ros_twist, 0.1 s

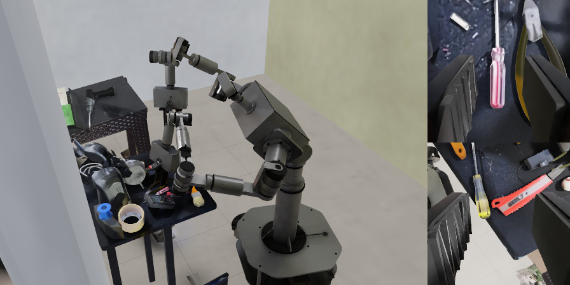R 605 -54 244, 6 18 -98, 96 -29 0, 40. L 683 120 71, 23 14 -96, 52 -86 0, 30. Base. Camera 737 1565 1246, -16 -81 -56, -98 20 0

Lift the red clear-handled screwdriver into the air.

right_twist: {linear: {x: 0.000, y: 0.000, z: 0.000}, angular: {x: 0.00, y: 0.00, z: 0.00}}
right_gripper: {position: 0.040}
left_twist: {linear: {x: 0.000, y: 0.000, z: 0.000}, angular: {x: 0.00, y: 0.00, z: 0.00}}
left_gripper: {position: 0.027}
cmd_vel: {linear: {x: 0.000, y: 0.000}, angular: {z: 0.00}}
